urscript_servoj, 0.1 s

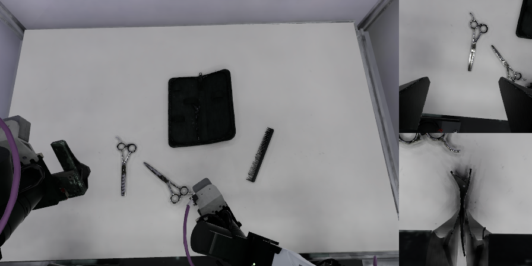R joints 69 86 37 -8 22 31, 152 -32 18, 53 34 -78, 54 -84 0, 5. L joints -12 57 67 -60 -8 -23, 234 268 235, 65 1 -76, 18 -97 14, 87. Camera 152 0 761, 29 0 -96, -2 -100 0
servoj([1.2021, 1.5063, 0.6472, -0.1447, 0.3785, 0.5332]) # right
rq_move(242) # right
servoj([-0.2126, 0.9938, 1.1765, -1.0548, -0.1383, -0.3938]) # left
rq_move(0) # left

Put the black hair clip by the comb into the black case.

servoj([1.2066, 1.4590, 0.6860, -0.2246, 0.3866, 0.5360]) # right
rq_move(255) # right
